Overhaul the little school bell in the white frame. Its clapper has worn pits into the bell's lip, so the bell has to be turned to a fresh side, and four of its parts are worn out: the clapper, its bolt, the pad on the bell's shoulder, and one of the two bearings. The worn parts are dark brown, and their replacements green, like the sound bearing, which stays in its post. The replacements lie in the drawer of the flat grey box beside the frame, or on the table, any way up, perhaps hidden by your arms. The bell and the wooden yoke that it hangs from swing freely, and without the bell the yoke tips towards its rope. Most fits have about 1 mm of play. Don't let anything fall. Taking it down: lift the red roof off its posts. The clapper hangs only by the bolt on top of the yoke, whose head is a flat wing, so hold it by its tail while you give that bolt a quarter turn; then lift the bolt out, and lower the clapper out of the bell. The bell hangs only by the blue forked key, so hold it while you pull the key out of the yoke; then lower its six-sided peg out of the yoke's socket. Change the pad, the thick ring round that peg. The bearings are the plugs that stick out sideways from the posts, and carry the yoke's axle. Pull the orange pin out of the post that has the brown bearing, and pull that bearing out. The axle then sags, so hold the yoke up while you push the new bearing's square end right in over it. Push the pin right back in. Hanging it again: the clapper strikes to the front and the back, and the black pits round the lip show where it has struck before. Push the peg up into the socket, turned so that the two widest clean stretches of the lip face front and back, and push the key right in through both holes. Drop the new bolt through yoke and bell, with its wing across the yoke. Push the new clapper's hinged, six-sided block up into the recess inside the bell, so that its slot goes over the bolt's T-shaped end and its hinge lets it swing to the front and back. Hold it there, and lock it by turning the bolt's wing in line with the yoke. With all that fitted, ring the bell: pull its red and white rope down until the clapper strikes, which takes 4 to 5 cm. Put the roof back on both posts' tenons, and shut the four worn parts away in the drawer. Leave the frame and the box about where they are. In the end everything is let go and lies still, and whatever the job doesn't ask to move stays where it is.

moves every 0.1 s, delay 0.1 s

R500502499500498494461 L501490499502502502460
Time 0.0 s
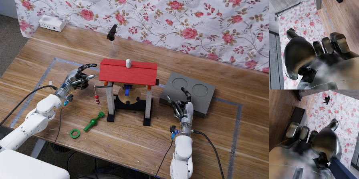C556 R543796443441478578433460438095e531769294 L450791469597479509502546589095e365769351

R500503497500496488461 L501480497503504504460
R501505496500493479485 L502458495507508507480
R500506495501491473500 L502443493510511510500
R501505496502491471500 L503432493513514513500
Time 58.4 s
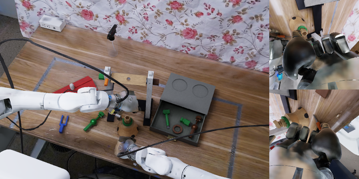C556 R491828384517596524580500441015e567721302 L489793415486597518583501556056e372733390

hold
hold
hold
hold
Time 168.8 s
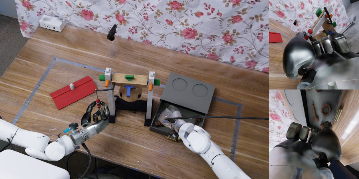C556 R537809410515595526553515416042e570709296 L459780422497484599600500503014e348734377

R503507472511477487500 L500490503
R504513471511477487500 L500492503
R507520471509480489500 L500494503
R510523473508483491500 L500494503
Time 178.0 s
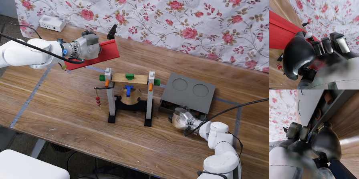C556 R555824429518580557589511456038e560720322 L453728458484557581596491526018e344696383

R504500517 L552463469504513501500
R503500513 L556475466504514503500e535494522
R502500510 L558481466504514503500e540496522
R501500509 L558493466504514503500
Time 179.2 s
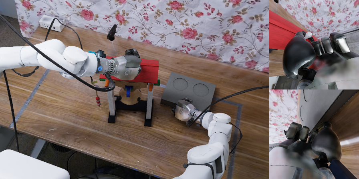C556 R559824438518580557589511456038e551727331 L493724434509550586599500490018e369694397

R497500501e496503503 L501497501
R497500501e496503503 L501497501
R497500501e496503503 L500498501
R497500501 L500498501
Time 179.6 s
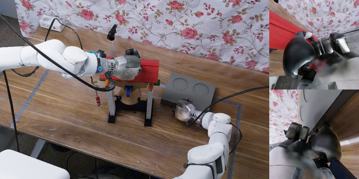C556 R559824438518580557589511456038e551727331 L494723434509550586599499490018e369694397

R497500501e496503503
R497500501e496503503
R497500501e496503503
R497500501e496503503
R497500501e496503503
R497500501e496503503
R497500501e496503503
R497500501e496503503
R497500501500499500525e496503503 L499502501
R497500501500499500525e496503503 L498504501501501499500
R496496496500499501514 L499507500
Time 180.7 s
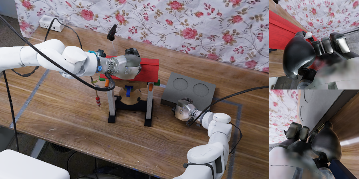C556 R559824438519580557589510456050e552726331 L493723434509549587599499490018e369694397

R492491491 L499510498
R494484485 L500511498
R493480481 L500511498
R490477479 L500512498
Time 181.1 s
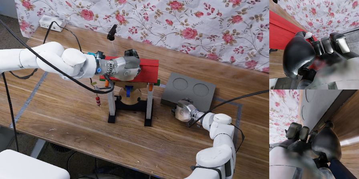C556 R558820435519580557589510456058e557721326 L493725434510548587599498489018e368696397

R490476477 L500511498
R490478478 L500513498
R491480479 L499514498
R492484483 L499514497
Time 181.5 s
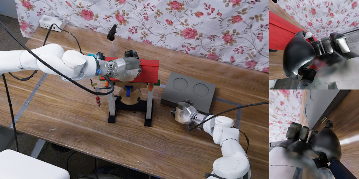C556 R556811427519580557589511456058e565711315 L493726435511547588599497490018e367697397

R494487486 L499513497
R495493491 L499513497
R496499495 L499513497
R497502497 L499513496
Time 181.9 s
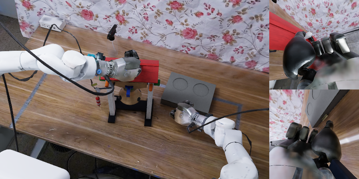C556 R555806423518580557589511456058e568708310 L494726435511547588599497490018e367697396

R498502497 L499513496
R498502497 L499513496
R498502497 L499513496
R498502498 L499513496
R499501499 L499513496
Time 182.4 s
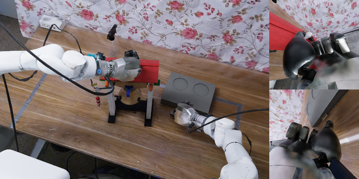C556 R555806423518580557589511457058e568708310 L493726435511547588599497490018e367697396

L499513496
L499513496
L499513496
L499513496
L499513496
L499513496
L499513496
L499511496
L498508496
L498504496
L498501496
L499499497
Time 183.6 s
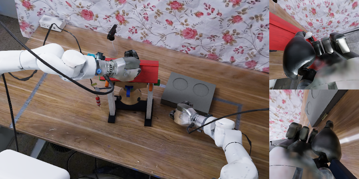C556 R554806423517580557590511457058e568708310 L493726434510548587599497489018e367697396

L500495498
L500496499
L501498499
hold
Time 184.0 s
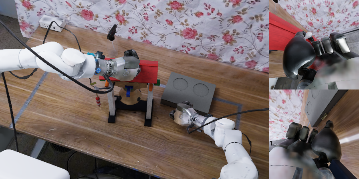C556 R554806423517580557590511457058e568708310 L493725434510548587599498489018e367696396

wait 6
L500501500503501499500
L500502500505503498500
L500505498503502499500
L498507499
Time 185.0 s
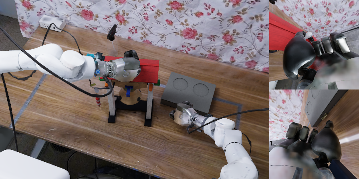C556 R554806423517580557590511457058e568708310 L493725434513544589599497487018e366696396

L499505500
L500504500
L500505500
L500506500
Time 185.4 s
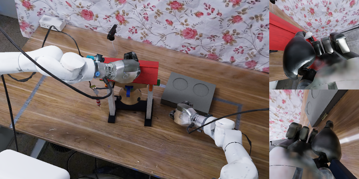C556 R554806423517580557590511457058e568708310 L493726434513544589599498487018e366698396

L499507500
L499508500
L499508500
L499507500
